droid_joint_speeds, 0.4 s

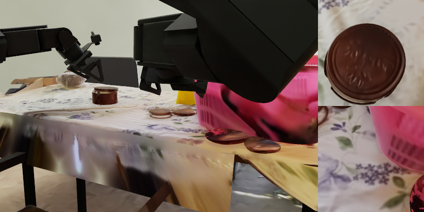R joints -16 45 56 -118 -40 -49 37, 390 -204 113, 75 13 -65, 17 -98 0, 100. L joints 33 -22 -22 69 31 -12 -56, 588 217 96, 57 -26 -78, -40 -92 1, 100. Camera -320 -555 250, 85 49 -21, 50 -87 0

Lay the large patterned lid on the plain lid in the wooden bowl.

[0.00, 0.00, 0.00, 0.00, 0.00, 0.00, 0.00, 0.00, -0.07, -0.04, 0.03, 0.12, 0.02, 0.02, -0.06, 0.00]
